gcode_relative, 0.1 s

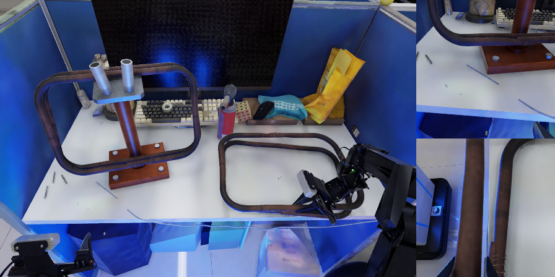R 328 -313 72, -5 74 -67, 99 -3 -11, 19. L 247 292 138, 97 -2 -25, 0 -100 5, 88. Camera -3 2 719, 69 -8 -72, -8 -100 4

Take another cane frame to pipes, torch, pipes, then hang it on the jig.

T1 G91 G1 X0.2 Y0.0 Z-0.5 A0.0 B-0.2 C-0.1 S0.0
